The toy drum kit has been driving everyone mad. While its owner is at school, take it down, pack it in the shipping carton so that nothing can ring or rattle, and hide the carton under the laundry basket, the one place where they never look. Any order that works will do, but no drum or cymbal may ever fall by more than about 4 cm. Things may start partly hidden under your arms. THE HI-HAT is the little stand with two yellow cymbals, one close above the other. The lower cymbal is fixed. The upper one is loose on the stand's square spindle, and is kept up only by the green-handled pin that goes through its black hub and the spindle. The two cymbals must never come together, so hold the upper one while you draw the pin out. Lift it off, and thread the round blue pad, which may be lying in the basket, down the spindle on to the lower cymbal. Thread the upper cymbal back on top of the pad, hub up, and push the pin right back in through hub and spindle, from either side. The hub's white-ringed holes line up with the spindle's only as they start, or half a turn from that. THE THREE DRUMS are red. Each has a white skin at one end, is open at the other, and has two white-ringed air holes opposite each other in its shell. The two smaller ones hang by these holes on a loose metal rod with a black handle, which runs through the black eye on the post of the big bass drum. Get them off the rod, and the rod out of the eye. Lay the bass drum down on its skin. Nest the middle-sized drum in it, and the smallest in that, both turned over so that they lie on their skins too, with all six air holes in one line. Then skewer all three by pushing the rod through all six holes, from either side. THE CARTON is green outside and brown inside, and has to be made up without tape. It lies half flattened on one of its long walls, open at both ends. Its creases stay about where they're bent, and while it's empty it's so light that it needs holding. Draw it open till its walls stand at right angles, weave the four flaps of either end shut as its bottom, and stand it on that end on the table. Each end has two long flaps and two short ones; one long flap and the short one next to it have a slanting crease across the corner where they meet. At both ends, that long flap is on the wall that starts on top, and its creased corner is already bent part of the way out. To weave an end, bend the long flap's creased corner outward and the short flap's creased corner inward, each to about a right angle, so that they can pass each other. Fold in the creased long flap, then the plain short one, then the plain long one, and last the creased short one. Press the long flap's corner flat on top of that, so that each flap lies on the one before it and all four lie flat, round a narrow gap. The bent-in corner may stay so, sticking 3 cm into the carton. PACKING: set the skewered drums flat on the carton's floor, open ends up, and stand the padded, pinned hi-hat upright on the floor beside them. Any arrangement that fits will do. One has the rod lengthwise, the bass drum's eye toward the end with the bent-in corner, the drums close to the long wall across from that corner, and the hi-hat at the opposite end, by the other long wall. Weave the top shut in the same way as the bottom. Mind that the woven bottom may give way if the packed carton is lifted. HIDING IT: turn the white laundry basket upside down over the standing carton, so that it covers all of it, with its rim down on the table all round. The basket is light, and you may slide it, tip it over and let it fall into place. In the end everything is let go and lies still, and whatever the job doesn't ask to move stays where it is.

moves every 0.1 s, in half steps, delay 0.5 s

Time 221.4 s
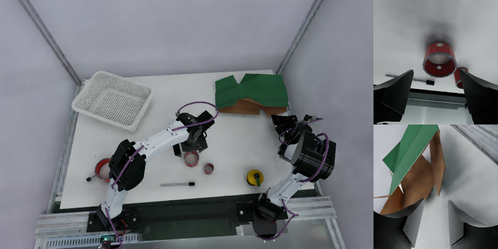C562 R613728380510526596561574473045 L504726334494598518597501525088

L515492485496504496500
L513494489496504496500
L509498491
L504498496
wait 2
L506504498
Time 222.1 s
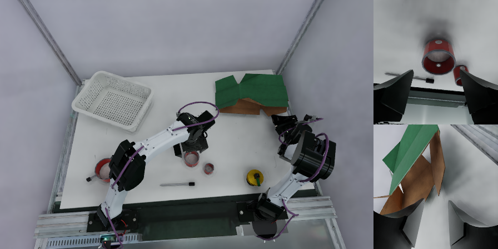C562 R613728380510526596561574473045 L505725333495598517597501524088

L508510497
L510520497498502498500
L512528497
L512530497500504498500
L508532497
L504534494
L500536494
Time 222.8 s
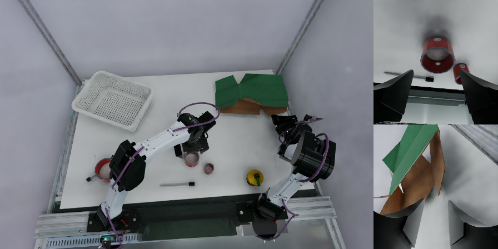C562 R613728380510526596561574473045 L506725332495599517597501524088

L500532496
L500530496
L500530496
L498526496
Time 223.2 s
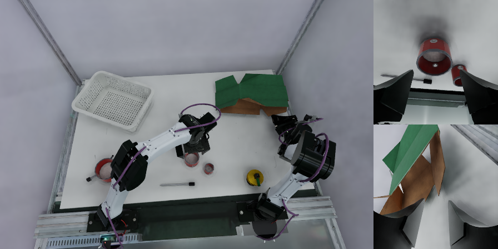C562 R613728380510526596561574473045 L507727332496598517597500522088

L498524494
L498520494
L496518494
L496520494
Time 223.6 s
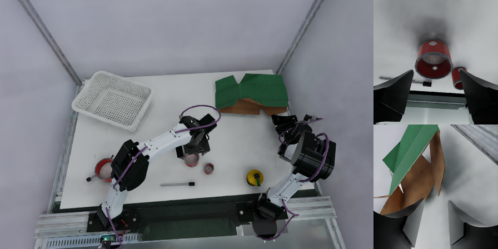C562 R613728380510526596561574473045 L508729332497598517597499522088

L496518494
L496518494
L496520494
L496518494
